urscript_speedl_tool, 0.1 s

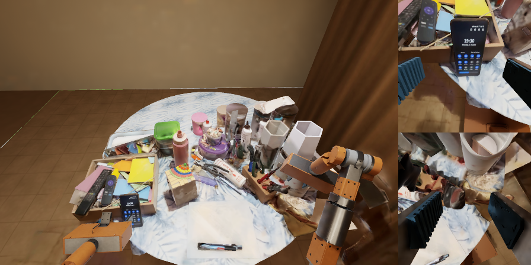R 369 633 404, 11 93 34, 84 10 -53, 50. L -299 682 282, -3 70 71, 100 0 5, 88. Base. Camera 852, -1 68 73, 100 1 0

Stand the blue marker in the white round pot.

speedl(in_tool([-0.021, -0.007, 0.006, 0.01, -0.03, 0.02]), a=5) # right
rq_move(110) # right
speedl(in_tool([0.000, 0.000, 0.000, 0.00, 0.00, 0.00]), a=5) # left
rq_move(0) # left
set_base([0.000, 0.000, 0.00])
